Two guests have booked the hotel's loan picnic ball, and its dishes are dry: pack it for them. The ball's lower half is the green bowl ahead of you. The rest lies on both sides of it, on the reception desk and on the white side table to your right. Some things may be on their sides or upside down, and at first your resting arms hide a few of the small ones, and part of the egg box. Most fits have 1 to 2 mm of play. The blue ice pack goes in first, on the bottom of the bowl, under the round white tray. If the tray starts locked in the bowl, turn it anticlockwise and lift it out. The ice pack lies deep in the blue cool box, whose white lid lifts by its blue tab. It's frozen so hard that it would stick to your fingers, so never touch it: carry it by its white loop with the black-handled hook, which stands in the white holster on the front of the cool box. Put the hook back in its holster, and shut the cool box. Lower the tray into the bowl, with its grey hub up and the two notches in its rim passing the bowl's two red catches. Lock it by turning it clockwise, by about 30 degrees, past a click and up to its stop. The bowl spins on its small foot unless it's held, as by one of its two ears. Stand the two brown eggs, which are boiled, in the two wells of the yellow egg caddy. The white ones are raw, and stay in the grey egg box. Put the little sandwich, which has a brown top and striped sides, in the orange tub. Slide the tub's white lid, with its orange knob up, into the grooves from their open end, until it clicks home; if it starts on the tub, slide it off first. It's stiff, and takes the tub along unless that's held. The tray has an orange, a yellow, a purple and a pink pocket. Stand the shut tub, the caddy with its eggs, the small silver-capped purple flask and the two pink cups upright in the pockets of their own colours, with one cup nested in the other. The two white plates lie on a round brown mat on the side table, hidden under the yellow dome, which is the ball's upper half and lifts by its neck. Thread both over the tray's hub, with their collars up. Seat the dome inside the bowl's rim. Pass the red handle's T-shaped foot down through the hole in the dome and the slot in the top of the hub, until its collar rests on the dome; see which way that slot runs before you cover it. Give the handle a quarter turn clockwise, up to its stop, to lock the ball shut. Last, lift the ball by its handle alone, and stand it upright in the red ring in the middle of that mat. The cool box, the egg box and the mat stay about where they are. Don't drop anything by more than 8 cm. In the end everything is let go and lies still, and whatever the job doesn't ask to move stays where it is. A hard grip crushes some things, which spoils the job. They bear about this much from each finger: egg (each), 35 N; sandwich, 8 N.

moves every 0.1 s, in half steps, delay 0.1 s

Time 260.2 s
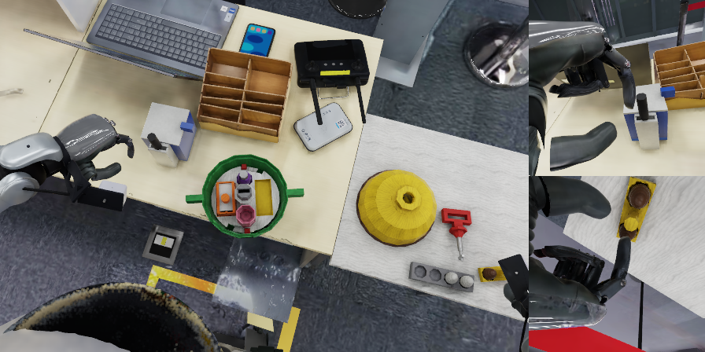C574 R633737262474594522565500576028e588674188 L429700318535594496426525437023e347671265

R499528522
R493526515
R494514508
R498504505
hold
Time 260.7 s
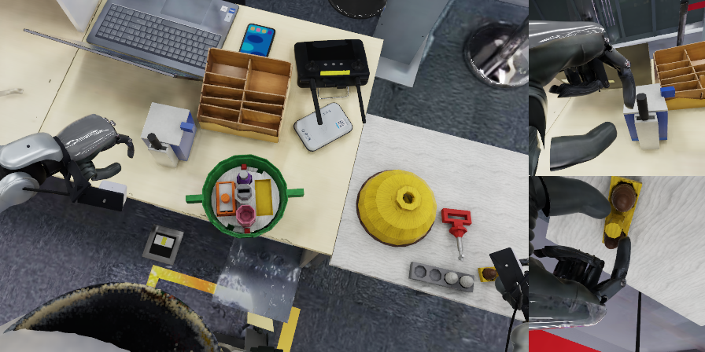C574 R632742264474594523565500576028e586677195 L429700318535594496426525437023e347671265

hold
hold
hold
R500500500500500500469
R500500500500500500469
R500500500500500500489
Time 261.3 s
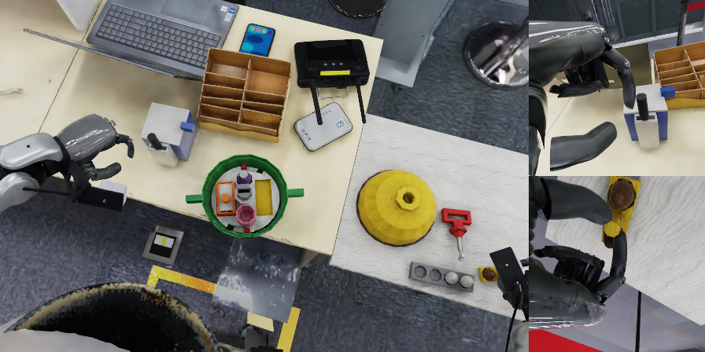C574 R632742264474594523565500576014e586676195 L429700318535594496426525437024e347671265

R500500500500500500489
R500500500500500500489
hold
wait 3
R500482500
R498462501
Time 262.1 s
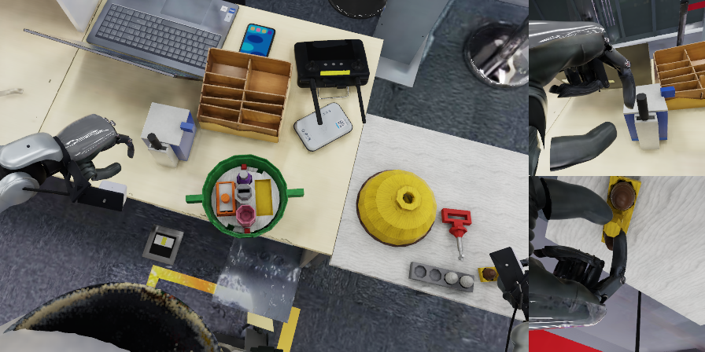C574 R632741265474594523565500576014e587676193 L429700318535594496426525437024e347671265

R488450502500496500490
R473450503500490500490
R451438511499482498490
R432424517499476498490
R422418520500474500490
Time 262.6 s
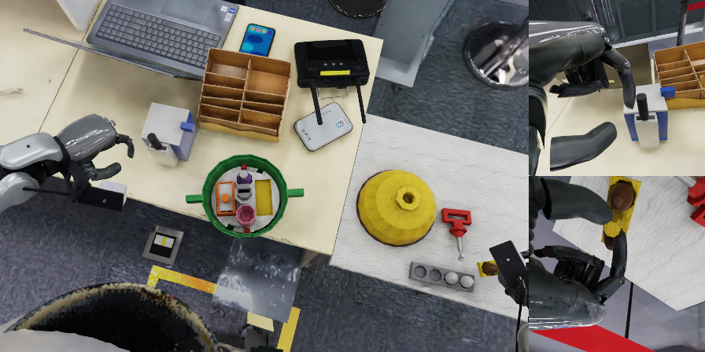C574 R624727268472594521558500581014e589673185 L429700318535594496426525437024e347671265

R422416520497474499490
R419418522497472499490
R417418524499470498490
R410432527502468499490
R403444531502466499490
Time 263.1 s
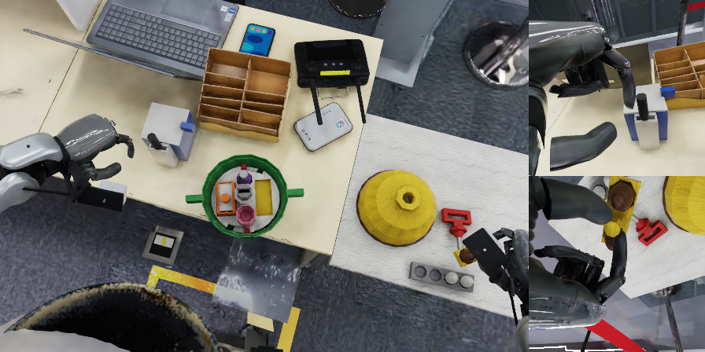C574 R603707274467594512536500593014e593666180 L429700318535594496426525437024e347671265

R392466535500464500490
R389478540502464499490
R387486541502464499490
R388488543503462501490
R386490544503462501490
